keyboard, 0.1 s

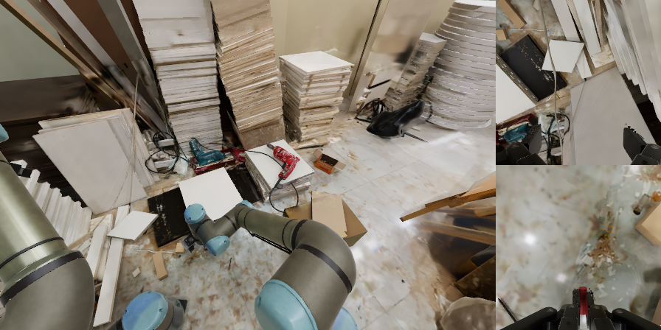R -177 923 356, 0 100 0, -68 0 73, 9. L -678 425 375, 5 89 46, -100 2 7, 88. Camera 987, 1 71 70, 100 -2 0

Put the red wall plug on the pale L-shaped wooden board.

R> d8 r5 w1 e1 x9
